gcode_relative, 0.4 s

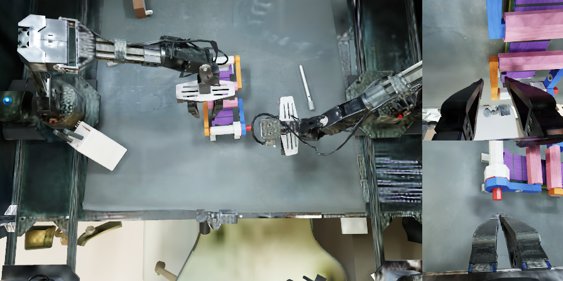R -72 -111 71, 17 60 -79, 96 8 27, 0. L -37 49 74, -29 -1 -96, 5 -100 -1, 33. Camera -291 28 1039, 18 1 -98, -1 -100 -1

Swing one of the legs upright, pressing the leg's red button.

T2 G91 G1 X0.8 Y0.1 Z-0.3 A0.1 B-0.1 C0.3 S0.0
